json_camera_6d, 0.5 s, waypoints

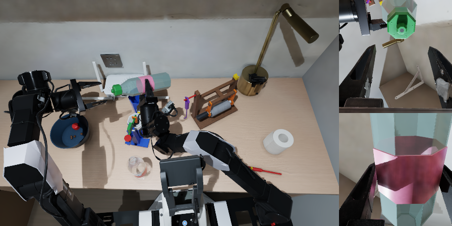R -93 -99 734, -17 -96 21, -41 27 87, 60. L -223 -66 654, 84 -26 48, -34 -93 11, 54. Camera 851, -5 -46 -88
{"right": {"position": [-0.093, -0.099, 0.734], "rotation": [0.897, -0.064, 0.438, -0.407, 0.267, 0.873], "gripper": 0.060}, "left": {"position": [-0.223, -0.066, 0.654], "rotation": [-0.416, 0.254, 0.873, -0.344, -0.933, 0.107], "gripper": 0.054}}

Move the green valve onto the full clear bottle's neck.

{"right": {"position": [-0.092, -0.099, 0.733], "rotation": [0.896, -0.063, 0.440, -0.410, 0.265, 0.873], "gripper": 0.044}, "left": {"position": [-0.202, -0.070, 0.677], "rotation": [-0.386, 0.272, 0.882, -0.340, -0.930, 0.138], "gripper": 0.056}}
